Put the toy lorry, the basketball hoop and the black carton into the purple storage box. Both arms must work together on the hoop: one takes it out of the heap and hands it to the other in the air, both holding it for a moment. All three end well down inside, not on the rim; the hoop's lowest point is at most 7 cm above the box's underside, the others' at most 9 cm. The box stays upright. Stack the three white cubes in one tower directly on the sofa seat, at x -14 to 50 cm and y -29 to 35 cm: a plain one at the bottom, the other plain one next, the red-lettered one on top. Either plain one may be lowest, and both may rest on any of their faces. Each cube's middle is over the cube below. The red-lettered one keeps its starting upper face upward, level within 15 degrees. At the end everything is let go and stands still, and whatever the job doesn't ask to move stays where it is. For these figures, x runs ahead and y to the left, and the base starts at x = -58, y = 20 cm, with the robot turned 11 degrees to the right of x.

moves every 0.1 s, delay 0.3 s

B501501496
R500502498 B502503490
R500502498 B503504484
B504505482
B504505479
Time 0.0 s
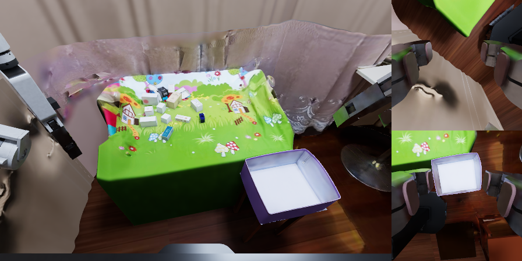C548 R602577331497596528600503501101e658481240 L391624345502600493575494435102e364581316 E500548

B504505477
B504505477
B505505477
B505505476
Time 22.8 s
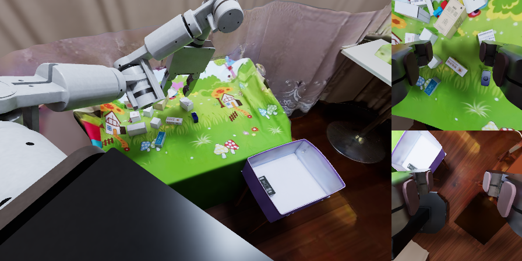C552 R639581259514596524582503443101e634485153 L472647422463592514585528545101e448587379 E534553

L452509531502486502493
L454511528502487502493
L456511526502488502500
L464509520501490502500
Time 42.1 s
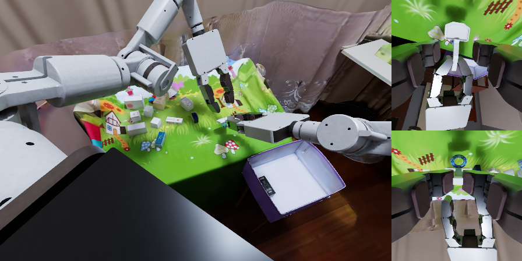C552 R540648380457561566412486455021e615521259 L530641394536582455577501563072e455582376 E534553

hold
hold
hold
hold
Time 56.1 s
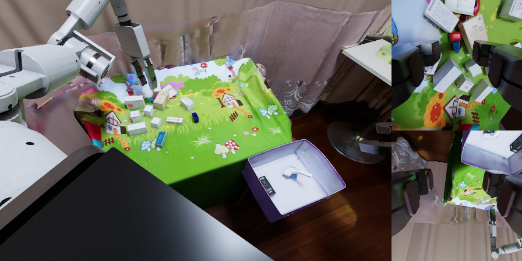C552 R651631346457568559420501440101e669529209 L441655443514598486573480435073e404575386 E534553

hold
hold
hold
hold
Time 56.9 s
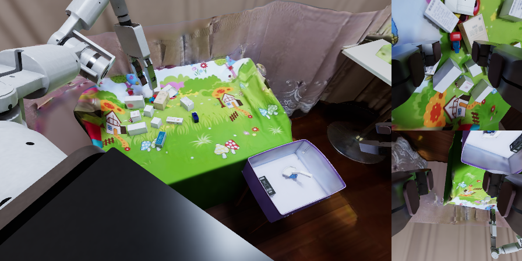C552 R651631346457568559420501440101e669529209 L441655443514598486573480435074e404575386 E534553

hold
hold
hold
hold
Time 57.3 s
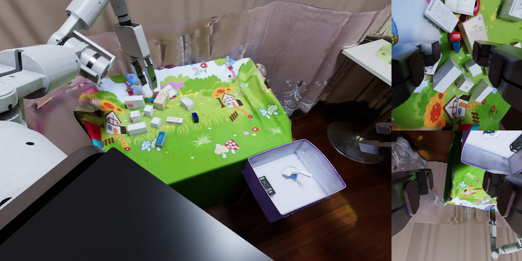C552 R651631346457568559420501440101e669529209 L441655443514598486573480435073e404575386 E534553

hold
hold
hold
hold
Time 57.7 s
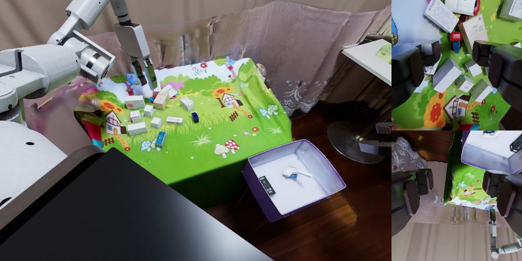C552 R651631346457568559420501440101e669529209 L441655443514598486573480435071e404575386 E534553

hold
hold
hold
hold
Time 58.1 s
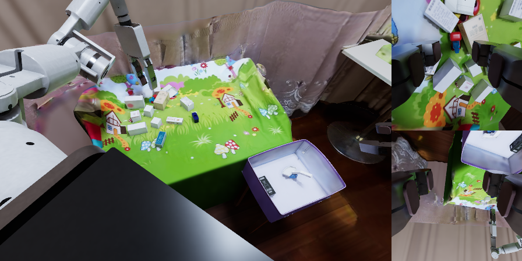C552 R651631346457568559420501440101e669529209 L441655443514598486573480435073e404575386 E534553

hold
hold
hold
hold
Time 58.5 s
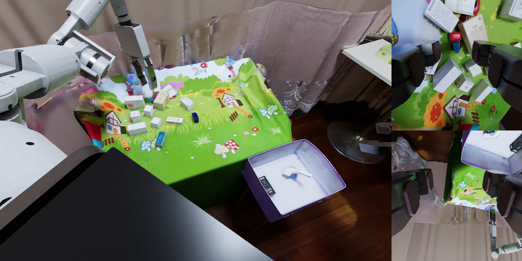C552 R651631346457568559420501440101e669529209 L441655443514598486573480435074e404575386 E534553

hold
hold
hold
hold
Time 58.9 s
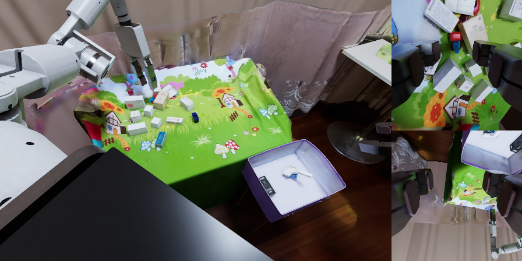C552 R651631346457568559420501440101e669529209 L441655443514598486573480435073e404575386 E534553

hold
L496508495500503496468
L493516490500506491471
L491522489499507490509
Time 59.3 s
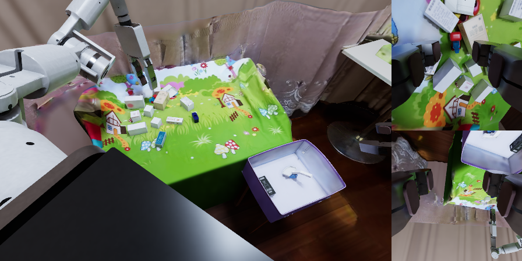C552 R651631345457568559420501441101e669529209 L441655443516598486572479434051e402578385 E534553

L493524492499507490500
L497523495499503495500
L499522497
L501519499
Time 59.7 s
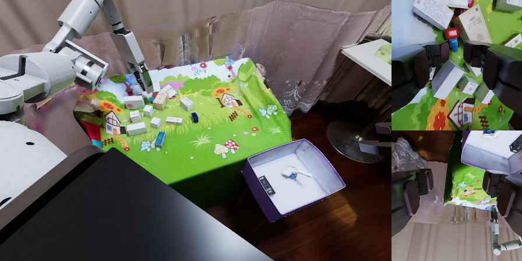C552 R651631346457568559420501440101e669529210 L439662439527595484562470427041e396582382 E534553

L501515499
L503509499
L506505498
L506502498
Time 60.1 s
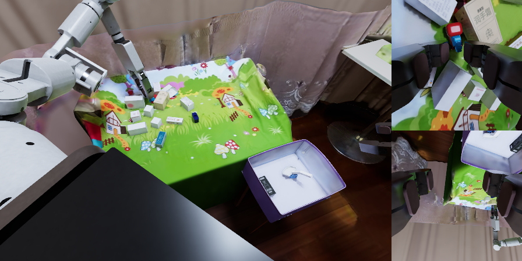C552 R651631346457568559420501440101e669529209 L439670439527595483562469428043e395586381 E534553

L505502499
L502505500
L500508500
L500510499
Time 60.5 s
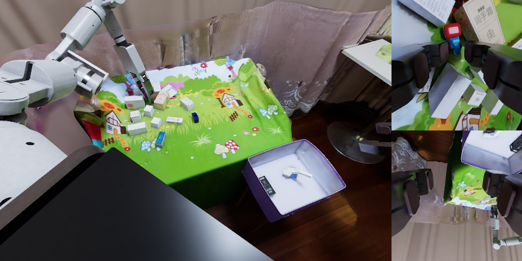C552 R651631346457568559420501440101e669529209 L441672438527595483562469428042e395588380 E534553

L500510499
L500507500
L500504500
L500502500500500500483
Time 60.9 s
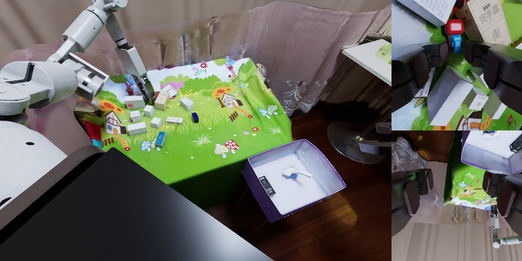C552 R651631346457568559420501440101e669529210 L441675438527595483562469428040e395590380 E534553

L500501500500500500484
L499500500
L499499500500500500507
hold
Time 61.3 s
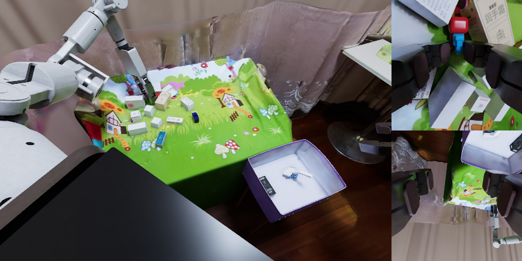C552 R651631345457568559420501441101e669529209 L442676439528595483562469428018e396590380 E534553

hold
hold
hold
L496488502
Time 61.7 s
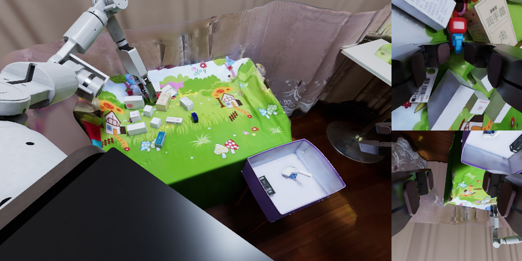C552 R651631346457568559420501440101e669529209 L442676439528595483561469427024e395590380 E534553

L493476503
L495463504
L497455503
L499459503
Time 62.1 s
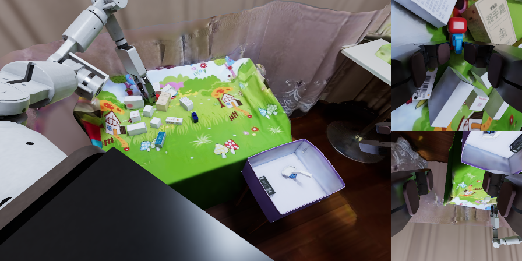C552 R651631346457568559420501440101e669529209 L440672439527595483562469428024e395587381 E534553

L501466502
L501482501
L501495501
L500500500
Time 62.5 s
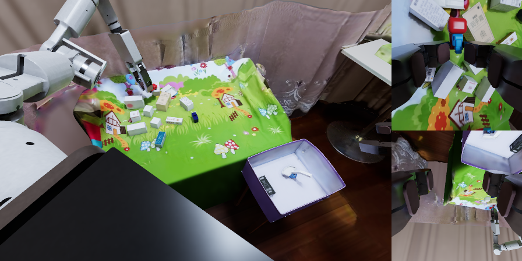C552 R651631346457568559420501440101e669529209 L440655440528595483562469428024e396579383 E534553

hold
L509499494501501500500
L519499488
L531500480501503500500
L539499474502504501500
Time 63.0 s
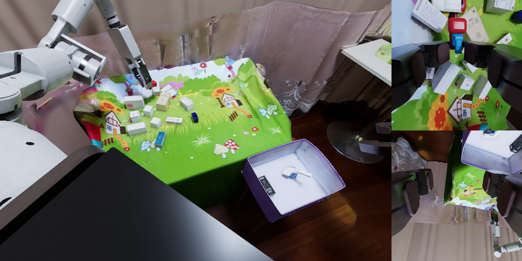C552 R651631346457568559420501440101e669529210 L441654439527595483562470428024e397580383 E534553

L547499469503505501500
L553499465503505500500
L555498464503505500500
L555498464503505501500
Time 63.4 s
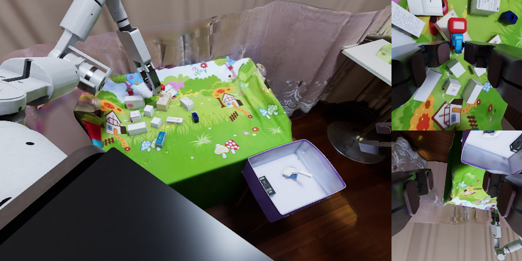C552 R651631346457568559420501440101e669529209 L456653429525596485559472424024e401588381 E534553

L555498463503505501500
L555498463503505500500
L555498463503505500500
L555498463503505500500
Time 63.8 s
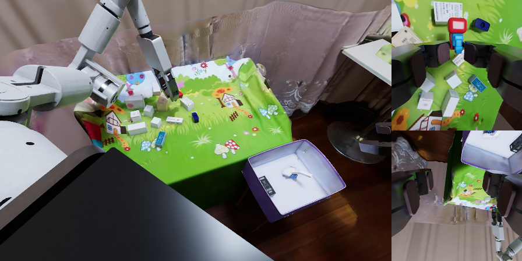C552 R651631346457568559420501440101e669529209 L479652414524596488555476420024e412597380 E534553

L555499462503505500500
L555499461502505501500
L554499461502505501500
L554499461503505500500
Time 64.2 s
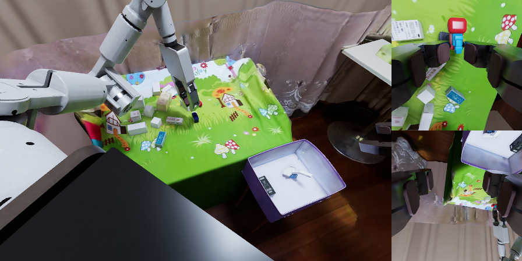C552 R651631346457568559420501440101e669529209 L502652398522597490550480416024e427601378 E534553

L553501460503504500500
L553501459502504500500
L552501459502504500500
L551502459502504501500
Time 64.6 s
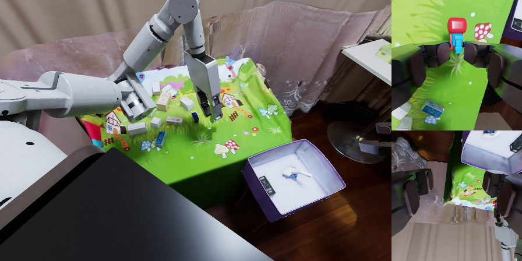C552 R651631346457568559420501440101e669529209 L524652382520598493546484412024e445601374 E534553

L551502458502504501500
L551502458502504500500
L551503458502504500500
L550503458502503501500
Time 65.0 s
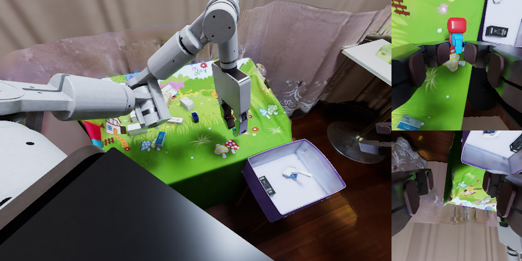C552 R651631346457568559420501441101e669529209 L546653365520598495541487410024e463599366 E534553

L550503457502503501500
L550504457502503500500e535476477
L548509459502503500500e531477477
L545514463502503501500
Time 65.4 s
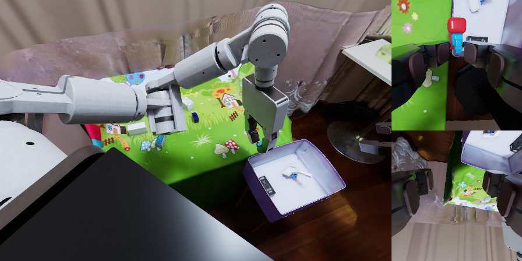C552 R651631346457568559420501441101e669529209 L570655345519598497536490407024e481592355 E534553

L538526467502503501500
L531536472
L517546483
L507549496
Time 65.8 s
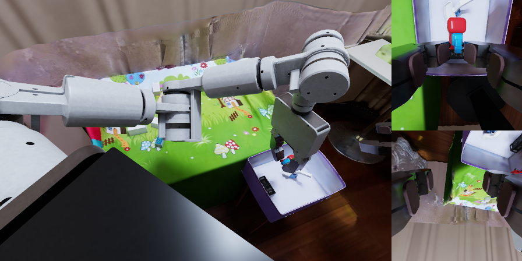C552 R651631345457568559420501441101e669529209 L587661332519598499533492406024e490587347 E534553

L501552498
L499552499
L498545499
L497538499e496523488
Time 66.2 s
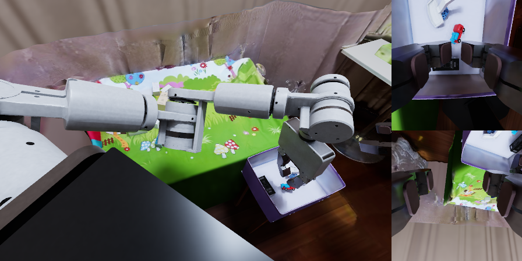C552 R651631346457568559420501441101e669529209 L592680327519598499533493406024e492590342 E534553

L498527500e497518490
L499520497
L500516499
L500515500
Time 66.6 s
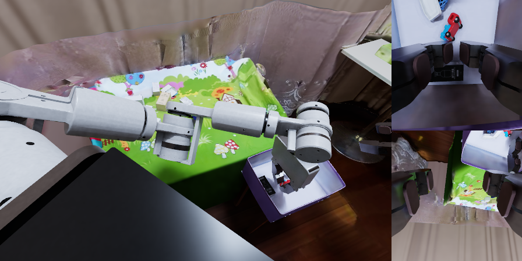C552 R651631346457568559420501441101e669529209 L591697327518598499533493406025e490598339 E534553

L499508500501501500538
L499501500500501500537
L500498500500500500512
L500497501
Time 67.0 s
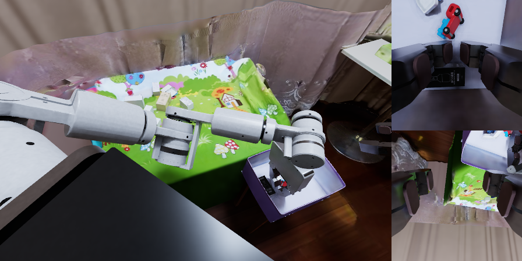C552 R651631346457568559420501441101e669529209 L591702328518598499533493406049e490601338 E534553

L500498500
hold
hold
hold
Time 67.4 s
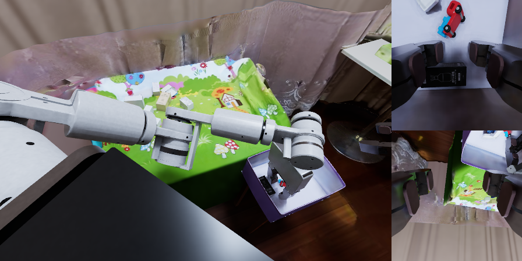C552 R651631346457568559420501441101e669529209 L591702328518598499532493406058e490601338 E534553

hold
hold
hold
hold
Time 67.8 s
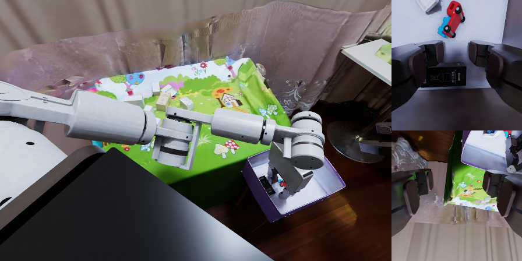C552 R651631346457568559420501441101e669529209 L591702328518598499532493406059e490601338 E534553

L500488500
L500476500
L501461501
L502451501
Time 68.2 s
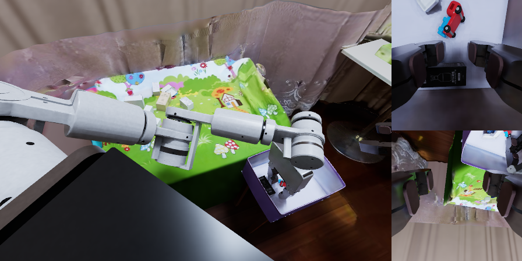C552 R651631346457568559420501441101e669529209 L591700328518598500532494406061e490599338 E534553

L502442502
L500436503
L490437509500502500500
L481441516
